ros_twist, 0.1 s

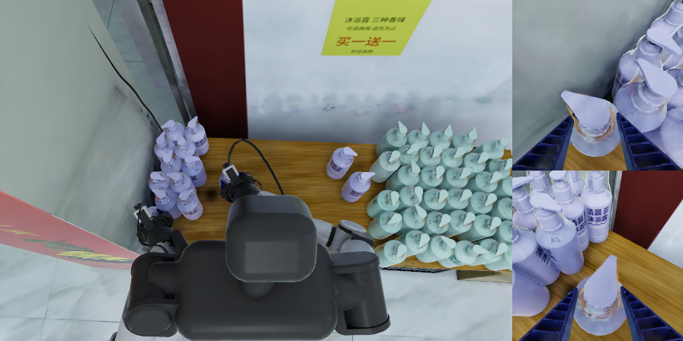R 401 94 186, 65 45 -61, 57 -82 1, 54. L 263 366 186, 65 45 -61, 57 -82 1, 53. Camera -40 3 1474, 34 -1 -94, -1 -100 0

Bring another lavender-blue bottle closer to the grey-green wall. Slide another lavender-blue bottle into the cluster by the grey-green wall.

right_twist: {linear: {x: -0.078, y: -0.065, z: 0.075}, angular: {x: 0.00, y: 0.00, z: 0.00}}
right_gripper: {position: 0.054}
left_twist: {linear: {x: -0.054, y: -0.025, z: 0.046}, angular: {x: 0.00, y: 0.00, z: 0.00}}
left_gripper: {position: 0.054}
